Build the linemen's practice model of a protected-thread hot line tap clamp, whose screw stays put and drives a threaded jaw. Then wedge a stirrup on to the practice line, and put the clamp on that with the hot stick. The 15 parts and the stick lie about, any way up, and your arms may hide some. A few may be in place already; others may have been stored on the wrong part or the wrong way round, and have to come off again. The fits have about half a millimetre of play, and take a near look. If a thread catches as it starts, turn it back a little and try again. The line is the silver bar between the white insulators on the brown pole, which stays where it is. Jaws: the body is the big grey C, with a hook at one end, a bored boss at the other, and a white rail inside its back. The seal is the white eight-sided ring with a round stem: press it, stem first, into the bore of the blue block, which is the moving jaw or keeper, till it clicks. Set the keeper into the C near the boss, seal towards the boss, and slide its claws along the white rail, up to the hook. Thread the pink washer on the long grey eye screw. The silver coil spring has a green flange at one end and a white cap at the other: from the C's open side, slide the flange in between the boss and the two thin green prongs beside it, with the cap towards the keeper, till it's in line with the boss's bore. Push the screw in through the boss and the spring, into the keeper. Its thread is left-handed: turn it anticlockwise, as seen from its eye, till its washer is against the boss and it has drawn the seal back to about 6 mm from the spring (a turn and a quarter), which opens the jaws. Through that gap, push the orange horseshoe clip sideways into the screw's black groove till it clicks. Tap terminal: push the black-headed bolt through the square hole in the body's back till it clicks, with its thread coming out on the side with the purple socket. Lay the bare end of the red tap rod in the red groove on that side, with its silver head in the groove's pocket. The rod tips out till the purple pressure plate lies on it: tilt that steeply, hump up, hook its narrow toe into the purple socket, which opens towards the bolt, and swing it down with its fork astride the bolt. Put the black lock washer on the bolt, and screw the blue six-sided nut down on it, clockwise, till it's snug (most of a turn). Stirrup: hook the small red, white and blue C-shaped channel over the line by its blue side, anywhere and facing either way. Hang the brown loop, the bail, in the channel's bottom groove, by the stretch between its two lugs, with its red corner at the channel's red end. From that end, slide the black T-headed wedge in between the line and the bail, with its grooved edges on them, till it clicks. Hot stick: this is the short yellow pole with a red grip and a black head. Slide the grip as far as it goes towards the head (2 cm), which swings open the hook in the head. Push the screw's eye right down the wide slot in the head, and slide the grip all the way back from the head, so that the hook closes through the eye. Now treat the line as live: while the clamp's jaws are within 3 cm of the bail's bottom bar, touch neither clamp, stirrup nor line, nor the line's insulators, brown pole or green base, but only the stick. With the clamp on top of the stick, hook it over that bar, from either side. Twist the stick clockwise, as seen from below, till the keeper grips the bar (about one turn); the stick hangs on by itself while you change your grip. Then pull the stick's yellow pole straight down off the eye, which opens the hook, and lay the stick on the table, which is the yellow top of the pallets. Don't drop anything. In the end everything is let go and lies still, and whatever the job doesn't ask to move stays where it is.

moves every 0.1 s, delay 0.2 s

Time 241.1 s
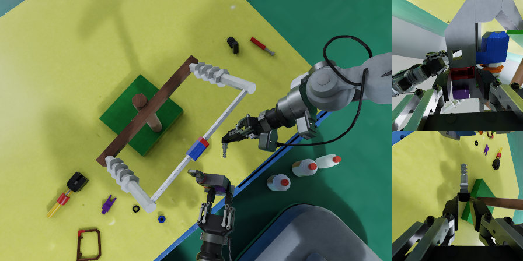C579 R514700283430568478429431511019e637591299 L511691256518512598410542512034e466620122

L495501515504495487490
L497500513503497490490
L499497508503498494490e506517495
L500497507503498495490e508519491
L499498506502498494490
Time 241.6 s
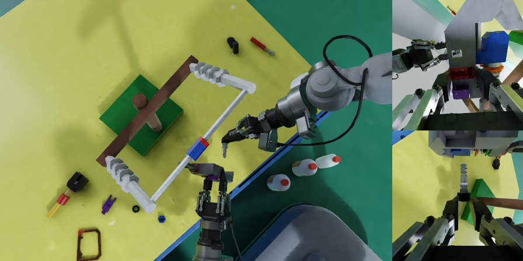C579 R514700283430568478429431511019e637591299 L508693264511505599421561506034e467631126

L498498507502498494490
L500497508503498494490
L500497508503498494490e509520494
L500497507502499495490e511521491
L499496504502499497490
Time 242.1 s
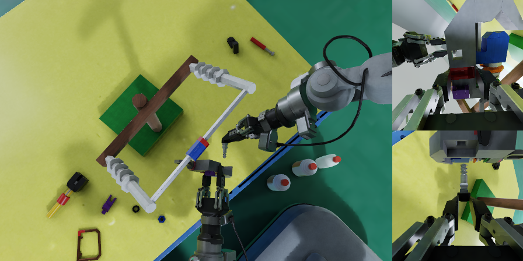C579 R514700283430568478429431511019e637591299 L507694267507502600427568504034e470638125

L500495502
L503495501
L503495501
L503495502
L502494502
L502494501
L502494501
L502494501
L502494501
L502494501
L502496501
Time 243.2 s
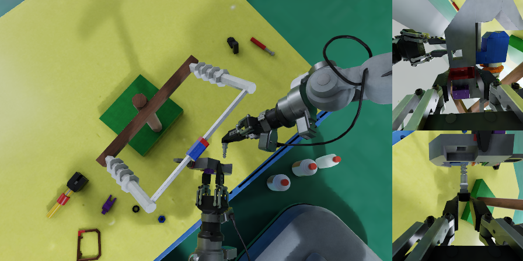C579 R514700283430568478429431512019e637591299 L506695268506501600429571503034e472642122

L502498501
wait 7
R500500497
R499501495
R499501494
R499501495499500499490
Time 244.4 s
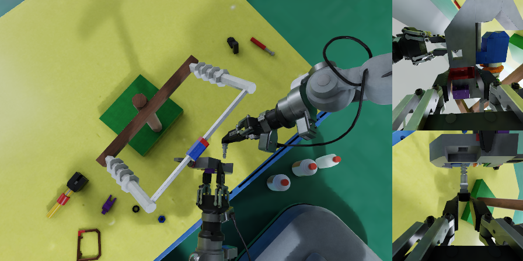C579 R514700282430568478429431512019e637591299 L506694268506500600430571504034e472642123

R499501494
R499501495
R500501494
R499501494499499500490
R499500494
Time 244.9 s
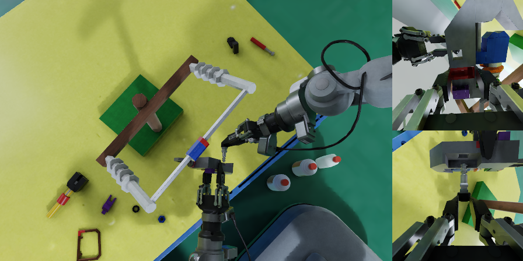C579 R514700280431569478428432512019e636591299 L506694268506500600430571504034e472642123

R499500496
R499500496
R499500495
R499500495
R499499495
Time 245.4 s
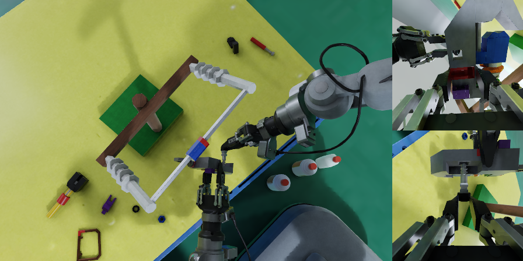C579 R514700277431568477428432513019e636591299 L506694268506500600430571504034e472642123

R500499495
R499500495
R499499494
R499499493
R499499493
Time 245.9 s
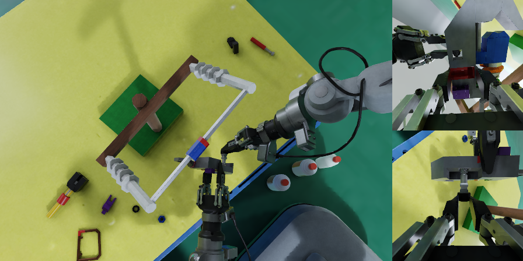C579 R513700275431568477428432513019e636591300 L507694268506500600430571504034e472642123

R499499493
R499499493
R499499494
R499499496
hold
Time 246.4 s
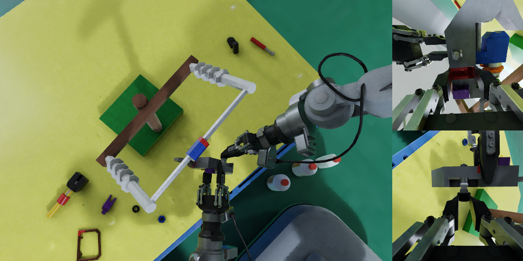C579 R513700272431568477428432513019e635591300 L507694268506500600430571504034e472642123

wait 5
R500500499
R500500497501501500490
R500500495
R500499493
R499499495501501500490
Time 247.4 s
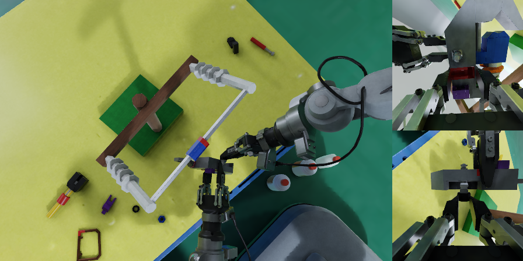C579 R513700271431569478428432513019e635591300 L507694268506500600430571504034e472642123

R499499496
R500499494
R500499494500500500490
R500499492500500499490
R499499492501500499490
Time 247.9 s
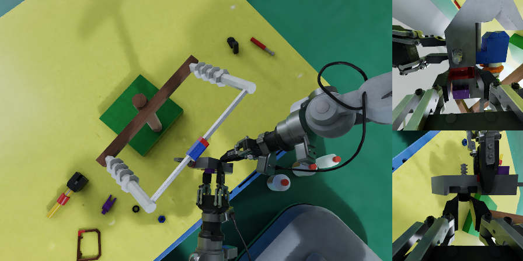C579 R513700269431569480428432513019e634590299 L506694268506500600430571504034e472642123

R499498493
R500498493500500500490
R500499494500501500490
R500499493
R500499493
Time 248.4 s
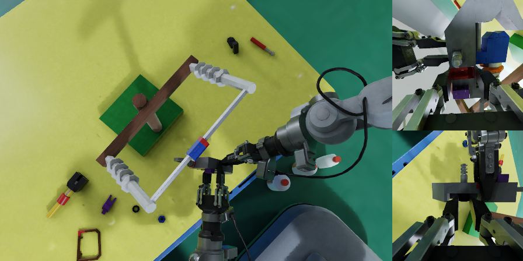C579 R513699267431570482428432513019e634590299 L506694268506500600430571504034e472642123

R500499493
R500499493
R500499494
R500499494
R500499494
R500499494
R500499494
R500499494
R500499494
R500499494
R500499494
R500499494
R500499497
R500499500
R500499501
R500499501500500500514
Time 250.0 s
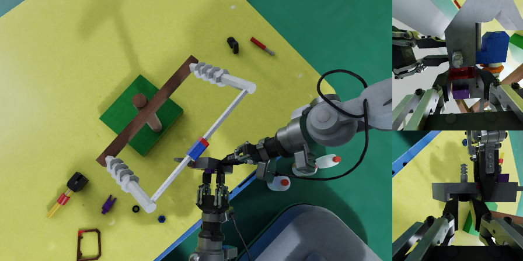C579 R513699267431570483428432513019e634590299 L506694268506500600430571504034e472642123

R500499500501500500514
R500499501501500500512
R500501504501501500505
R500501504
R501501504
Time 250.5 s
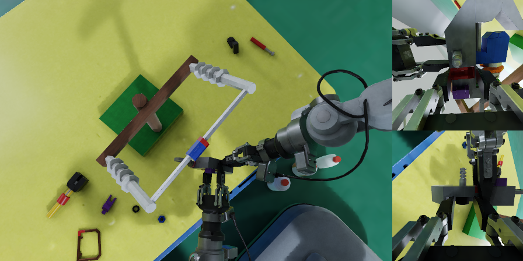C579 R513699266431570482428432513031e633589299 L507694268506500600430571505034e472642123

R501501504
R501501504
R501501504
R501501504
R501501504
R500501504
R500501503
R500501503
R500501502
R500501502
R500501502
R500501502
R500501502
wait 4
R507494502
R514487504
R517481504
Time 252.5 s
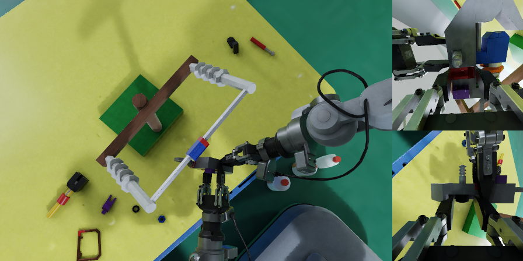C579 R513699267431570483428432513032e635589299 L507694268506500600430571505034e472642123

R517481502
R509488500
R502495499
R500499498
hold
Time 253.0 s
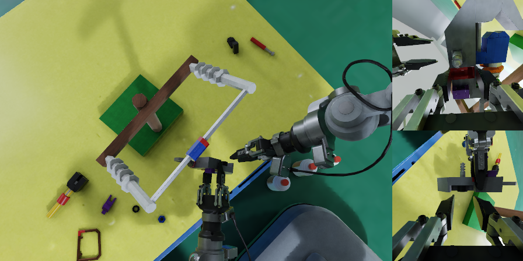C579 R520692269431570483428432513032e645587297 L507694268506500600430571505034e472642123

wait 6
R509504511
R518509521
R520512527
R520512527
R520512527e523513496
R519511527e522514496
